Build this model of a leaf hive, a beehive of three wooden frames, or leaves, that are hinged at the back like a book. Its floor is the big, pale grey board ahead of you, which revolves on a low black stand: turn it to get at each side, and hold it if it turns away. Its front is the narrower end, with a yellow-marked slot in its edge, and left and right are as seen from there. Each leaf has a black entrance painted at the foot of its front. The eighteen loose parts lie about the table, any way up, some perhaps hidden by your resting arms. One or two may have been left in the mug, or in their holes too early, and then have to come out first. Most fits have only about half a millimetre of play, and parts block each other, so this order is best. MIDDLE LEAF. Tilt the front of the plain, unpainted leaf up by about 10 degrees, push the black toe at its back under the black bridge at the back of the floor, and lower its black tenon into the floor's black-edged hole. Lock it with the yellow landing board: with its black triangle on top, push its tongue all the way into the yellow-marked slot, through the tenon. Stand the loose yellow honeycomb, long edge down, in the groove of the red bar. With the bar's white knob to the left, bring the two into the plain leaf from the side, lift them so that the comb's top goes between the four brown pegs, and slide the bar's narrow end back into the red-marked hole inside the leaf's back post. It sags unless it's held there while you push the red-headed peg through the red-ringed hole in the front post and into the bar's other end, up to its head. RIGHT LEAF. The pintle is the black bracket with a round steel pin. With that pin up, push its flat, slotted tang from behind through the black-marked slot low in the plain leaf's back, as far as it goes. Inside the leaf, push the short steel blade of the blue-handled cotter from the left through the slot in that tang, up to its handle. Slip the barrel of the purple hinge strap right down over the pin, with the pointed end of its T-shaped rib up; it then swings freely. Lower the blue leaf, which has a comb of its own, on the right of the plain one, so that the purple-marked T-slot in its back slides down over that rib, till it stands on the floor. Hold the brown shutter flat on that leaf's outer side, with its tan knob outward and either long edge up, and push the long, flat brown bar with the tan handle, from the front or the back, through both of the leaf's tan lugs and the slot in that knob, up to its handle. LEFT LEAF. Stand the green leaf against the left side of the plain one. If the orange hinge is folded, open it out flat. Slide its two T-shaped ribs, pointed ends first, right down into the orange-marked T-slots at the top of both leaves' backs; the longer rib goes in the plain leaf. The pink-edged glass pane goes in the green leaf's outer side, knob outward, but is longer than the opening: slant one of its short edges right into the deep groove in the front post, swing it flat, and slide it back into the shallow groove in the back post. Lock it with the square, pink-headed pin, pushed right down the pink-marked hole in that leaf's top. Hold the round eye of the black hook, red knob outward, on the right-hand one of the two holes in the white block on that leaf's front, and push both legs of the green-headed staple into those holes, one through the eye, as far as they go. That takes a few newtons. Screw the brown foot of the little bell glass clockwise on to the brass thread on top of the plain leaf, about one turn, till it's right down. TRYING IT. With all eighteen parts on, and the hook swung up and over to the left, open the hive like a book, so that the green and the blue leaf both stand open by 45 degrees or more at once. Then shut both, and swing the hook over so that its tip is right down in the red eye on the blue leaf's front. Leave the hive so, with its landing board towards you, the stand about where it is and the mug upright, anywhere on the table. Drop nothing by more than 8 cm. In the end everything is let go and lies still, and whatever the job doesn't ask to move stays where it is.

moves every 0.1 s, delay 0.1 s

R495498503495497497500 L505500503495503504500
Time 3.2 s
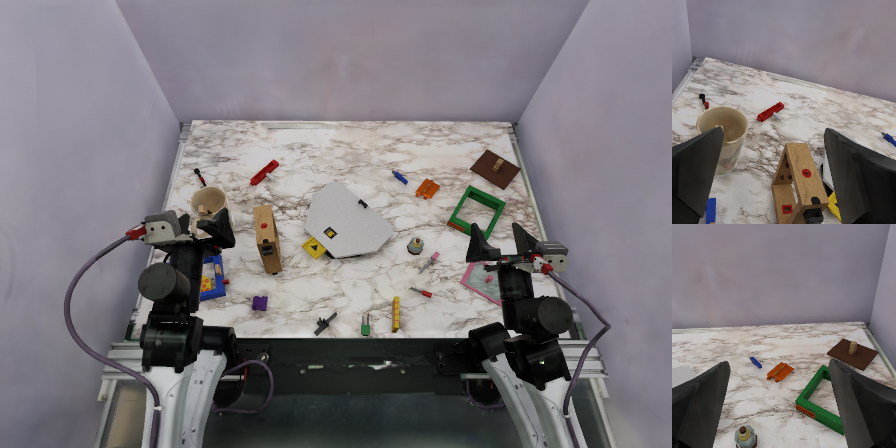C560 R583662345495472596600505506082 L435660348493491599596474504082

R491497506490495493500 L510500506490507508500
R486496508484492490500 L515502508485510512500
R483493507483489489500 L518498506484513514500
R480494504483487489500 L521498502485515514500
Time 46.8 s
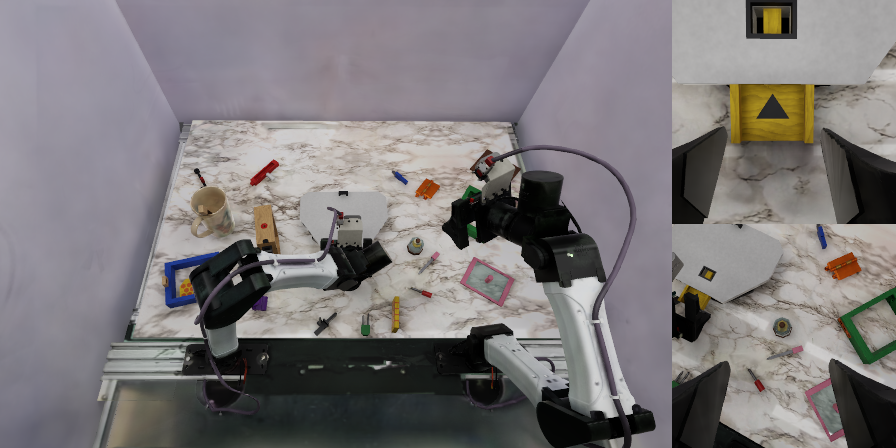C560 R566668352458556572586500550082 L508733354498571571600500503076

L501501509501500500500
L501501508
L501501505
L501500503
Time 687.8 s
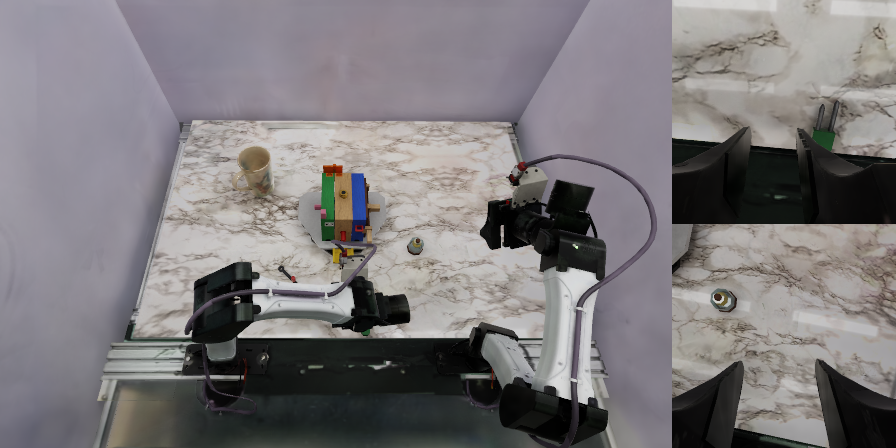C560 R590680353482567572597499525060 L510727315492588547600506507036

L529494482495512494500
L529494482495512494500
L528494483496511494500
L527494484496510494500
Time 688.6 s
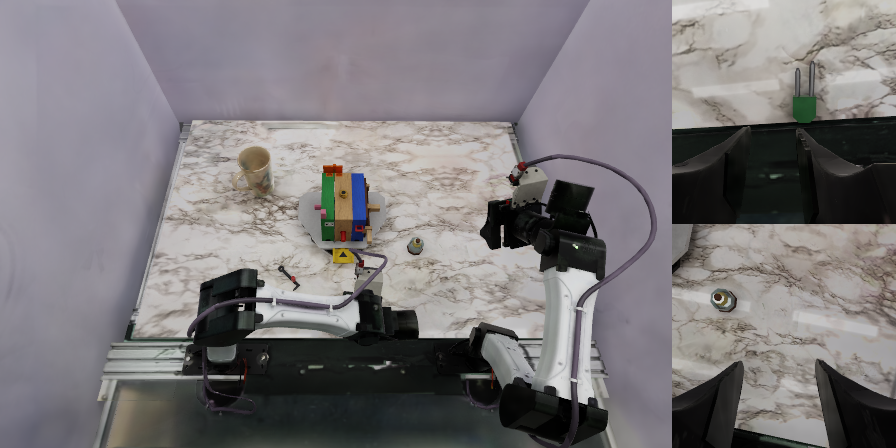C560 R590680353482567572597499525060 L515727308499589546600506492036

L523494487495507494500
L523493487495507494500
L522494489496506494500
L520494491496505494500
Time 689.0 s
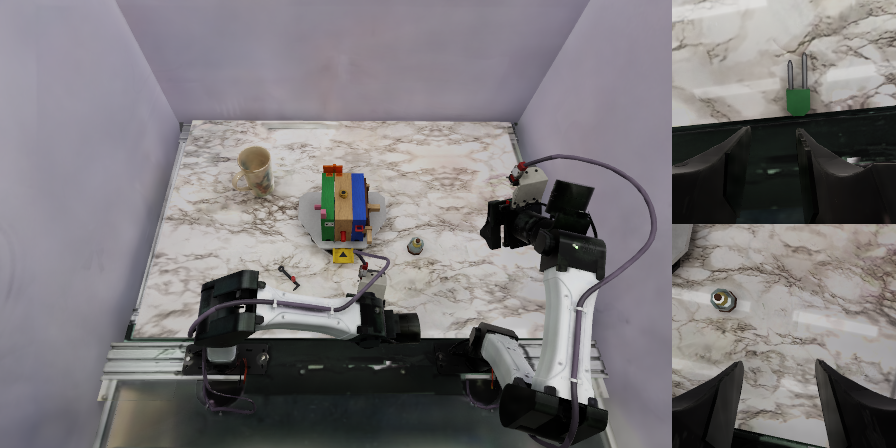C560 R590680353482567572597499525060 L517727306501589545599505488036

L519495492496504495500
L518494493496503495500
L518494493496503495500
L517494494497503494500
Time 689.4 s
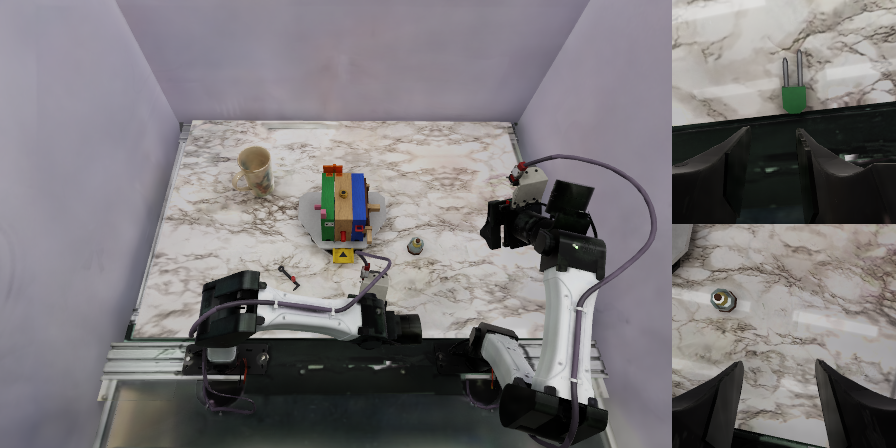C560 R590680353482567572597499525060 L518726306502589545599505487036

L514495495497503495500
L510497496498502497500
L506498497
L504499499
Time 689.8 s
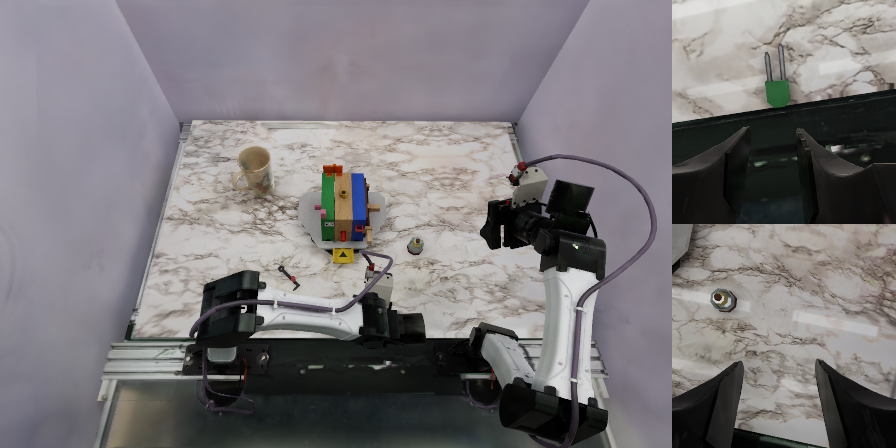C560 R590680353482567572597499525060 L521725305506590542599500485036

hold
L498501501
L498501501
L498501501
L498501501
L498501501
L498501501
L498501501
L498501501
L498501501
hold
L498501501
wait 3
L498503503500498501500
L498505505500497501500
L498507506500495501500
L498509508500495501500
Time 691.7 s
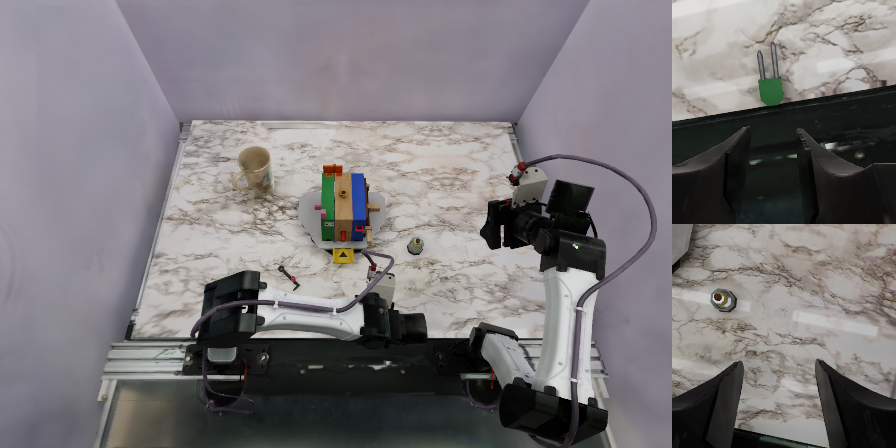C560 R590680353482567572597499525060 L522726304506591542599501484036

L499509508500494501500
L499509510500493501500
L499509511500492500500
L500508510501492500500
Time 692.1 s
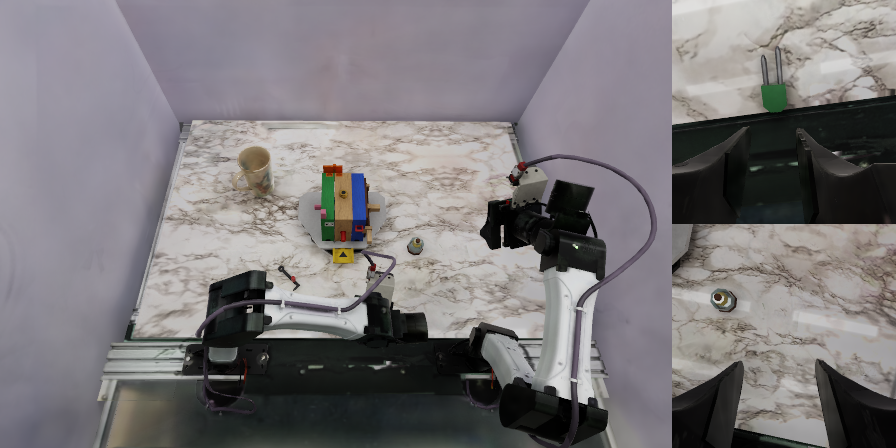C560 R590680353482567572597499525060 L521728306503591542599503488036

L501508509501493499500
L501509508501495499500
L501509508501496499500
L500510508501497499500
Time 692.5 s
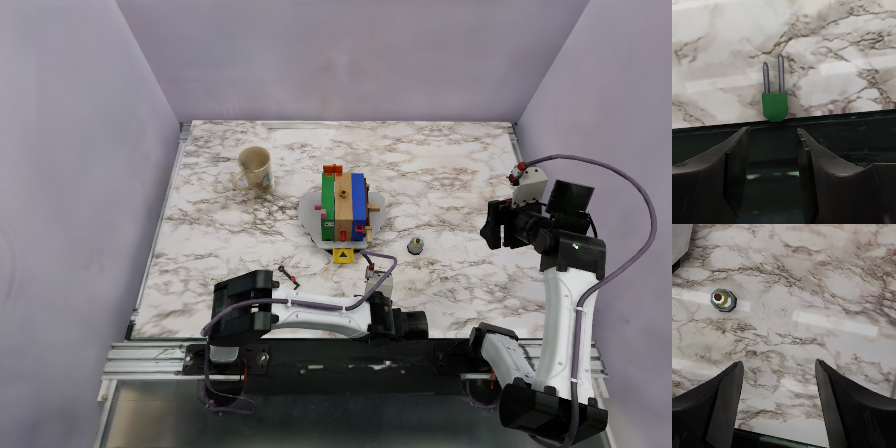C560 R590680353482567572597499525060 L521730307501591542600503491036

L500511508501497499500
L499511508501497499500
L500511508
L500510507
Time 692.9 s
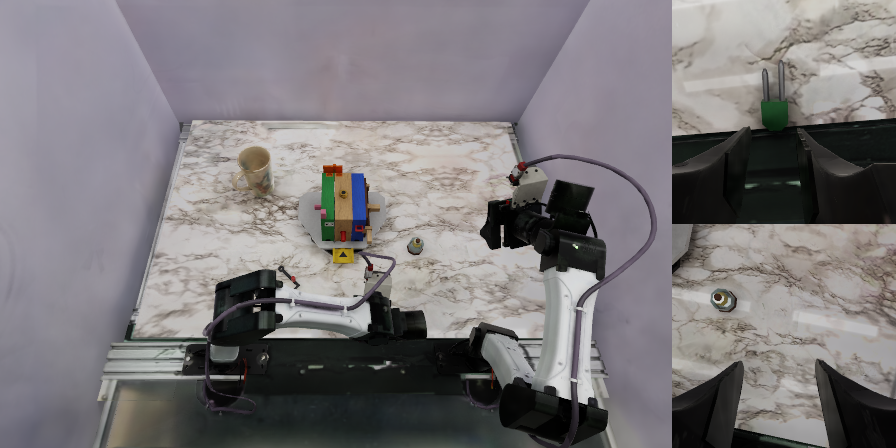C560 R590680353482567572597499525060 L521733307501591542600503491036

L500510507
L500510506
L500508506
L500505506
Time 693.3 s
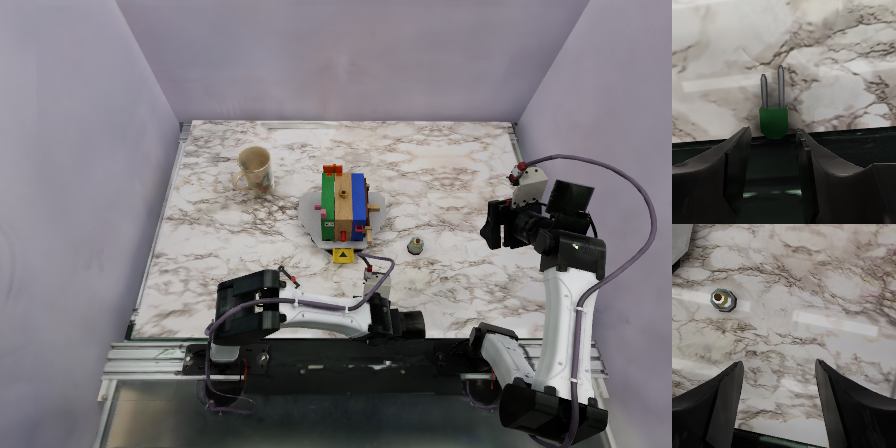C560 R590680353482567572597499525060 L521736308501591542600502492036

L500503505
L499502505
L498502505
L498502505
L498502505
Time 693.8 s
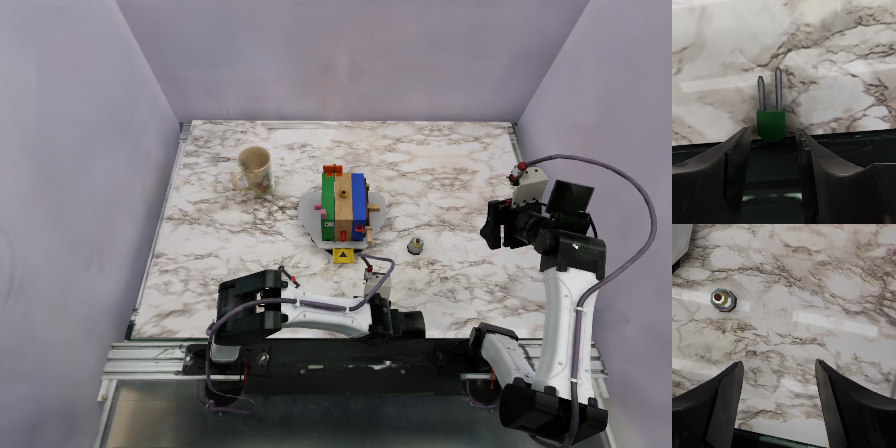C560 R590680353482567572597499525060 L522736308501591542600502492036

L499501504
L500501503
hold
hold
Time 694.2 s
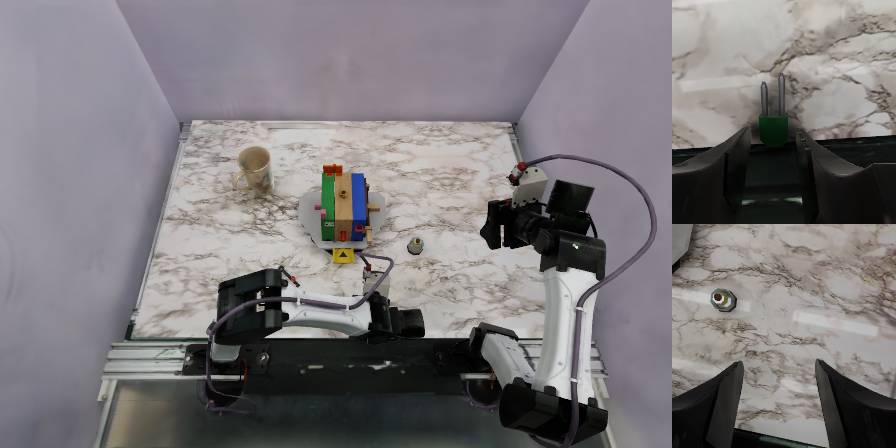C560 R590680353482567572597499525060 L521736309501591542600502493036

hold
hold
hold
L500500500500500500463
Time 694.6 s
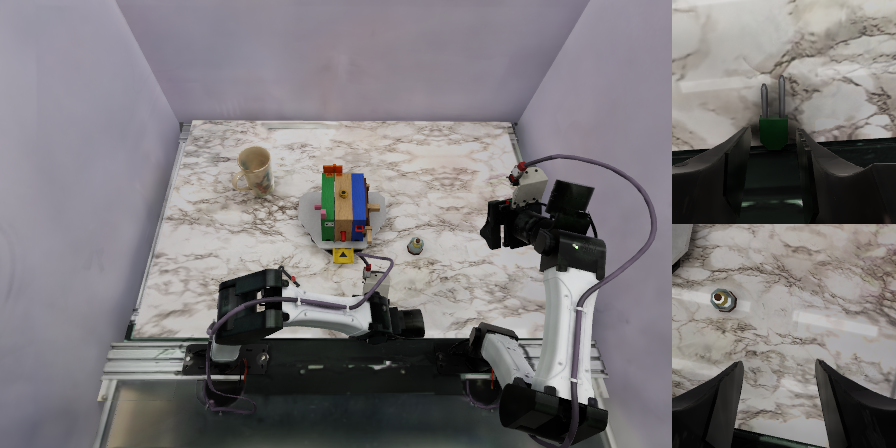C560 R590680353482567572597499525060 L521736309501590543600502493036

L500500500500500500463
L500500499500500500476
L499500499500500500480
L499500500500500500480
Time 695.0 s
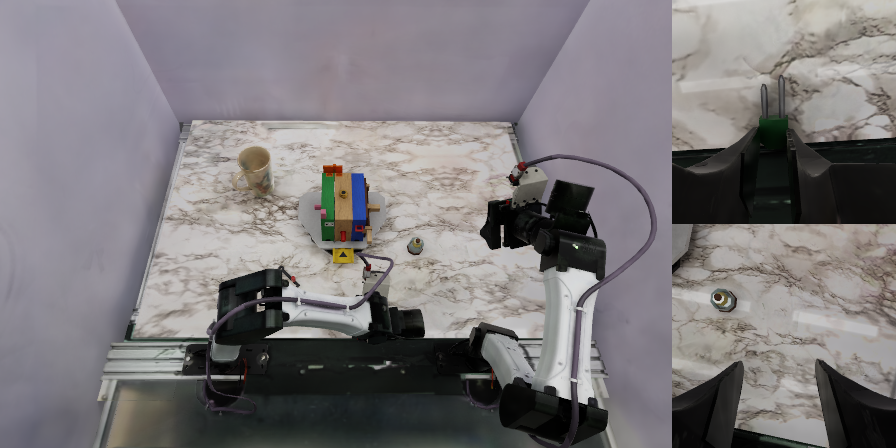C560 R590680353482567572597499525060 L521737309501590543600502494021

L500500500500500500480
L500500500
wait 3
L500494503
L499488507
L494484516
L491479524
L486474530
L483470530500503499490
L475468524500502499490
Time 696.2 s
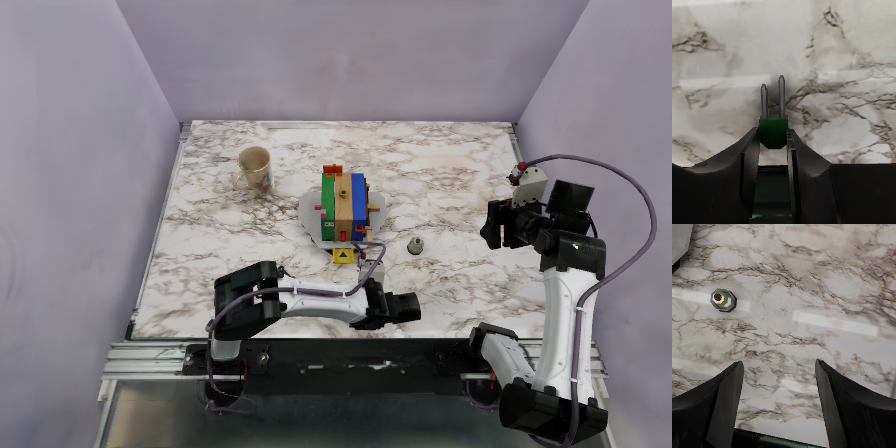C560 R590680353482567572597499525060 L518734319499590543600502498021

L467468519500501499490
L470473510
R492507510501497499500 L471475508500500500490
R484514521502494498500 L473476508500499500490
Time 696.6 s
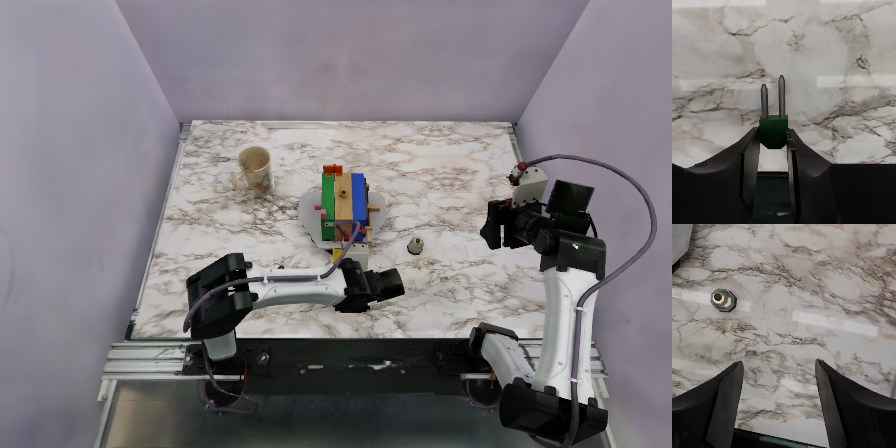C560 R590680353482567572597499525060 L509727324498590544600502501021

R477521530503492496500 L470477510500498500490
R485518526502496497500 L476481508
R483512527504498497500 L476478511500498499490
R479505528506498498500 L476477514500496500490
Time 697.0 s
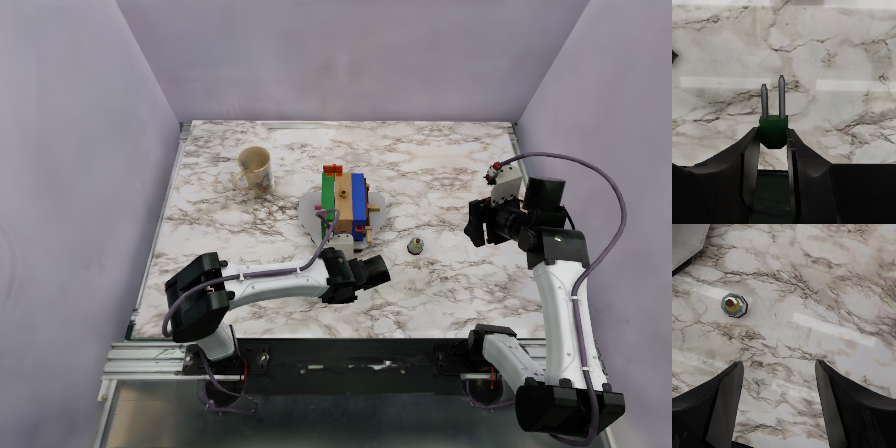C560 R583687359476568569594497535060 L502723328496590544600501507021

R468504530507496498500 L471475519500494500490
R475503524506497499500 L476477515500496500490
R475502522506499499500 L480475517501496499490
R472501520506499499500 L483472521502496499490
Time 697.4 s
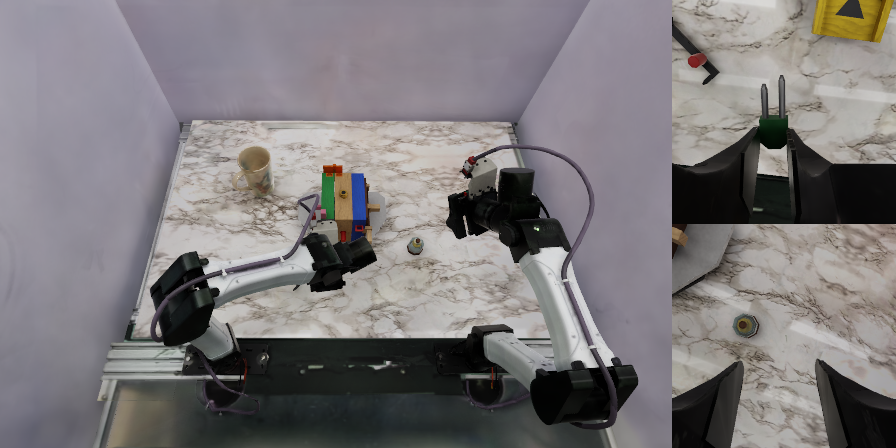C560 R573688365471566570590494542060 L493719334490590543599503516021

R463499520506498499500 L482468529502494498490
R470500517505499500500 L488468526503496497490
R472498515505500501467 L490466528503496497490
R470494514507500501467 L491467528503497498490
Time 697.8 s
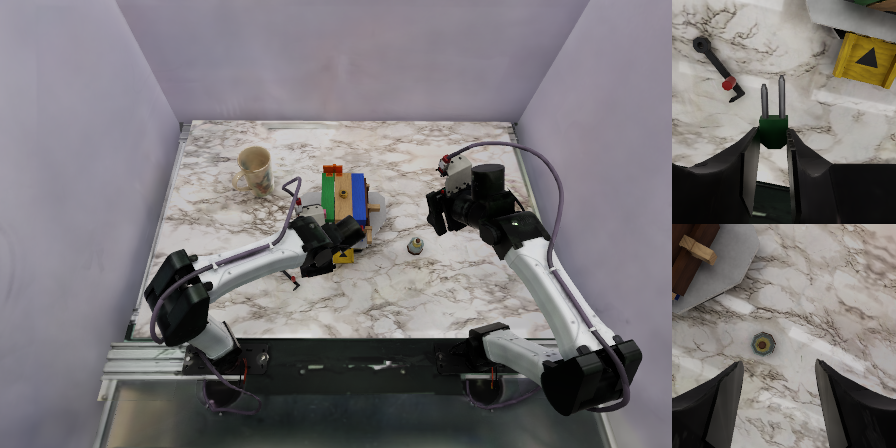C560 R561689369467564569587492549051 L487715342486589542597503526021

R460493513508498502476 L489465533503495498490
R467494511507499502500 L491471528503496498490
R468492510507500503500 L487477526502496500490
R467490509507501503500 L484481526501496501490
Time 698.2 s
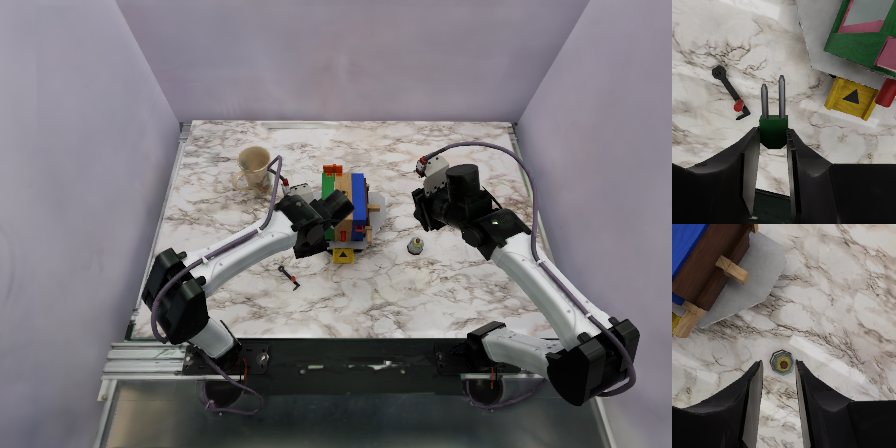C560 R550689370463562569584491554027 L483707352484588544594500534021

R458490507507499504500 L480479532501494501490
R466490506506499504500 L484480527502495500490
R467486506508501505500 L481482524502496500490
R465482505509501506500 L478484522502496500490
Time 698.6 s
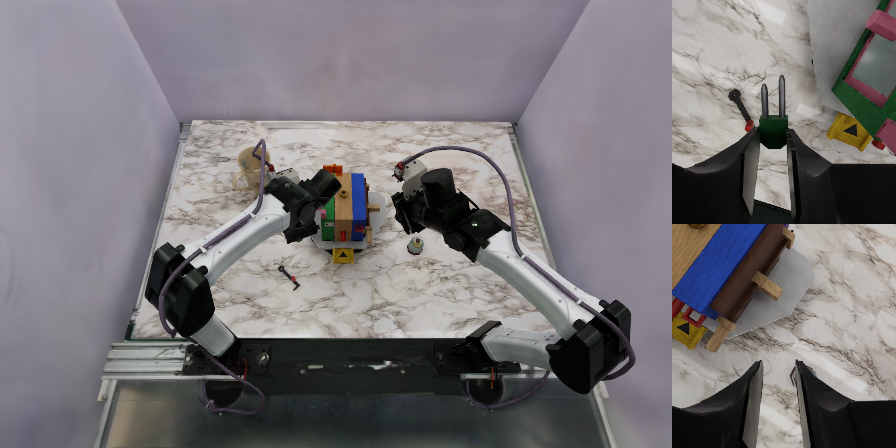C560 R539691369459561568581490558027 L476705360478588542590501543021

R455481501509499506500 L472484526502494500490
R464483503507500506500 L478484524503495500490
R467482502507501507500 L477488521503496500490
R466480499508501508500 L475492518503496500490
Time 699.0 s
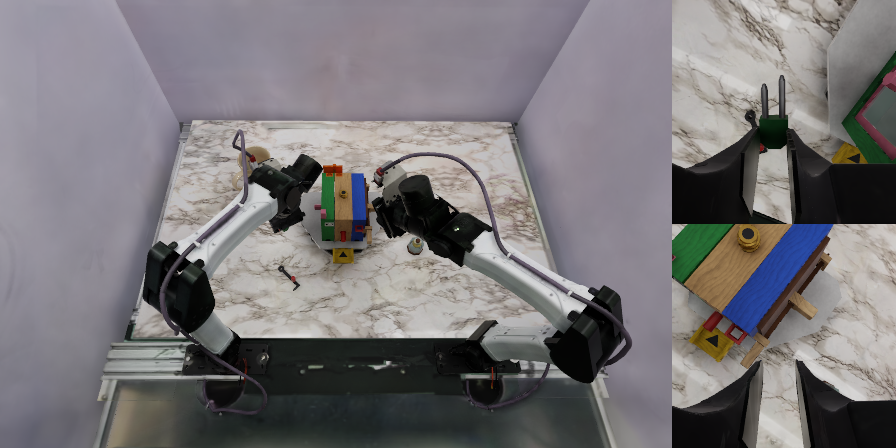C560 R527691366454558567578490562027 L467703366473587541585502552021

R458480494508500508500 L468493520503494500490
R464481496507500507500 L474494518503495500490
R466482496507501508500 L487494512503499500490
R467481495507502509500 L500494506503503499490
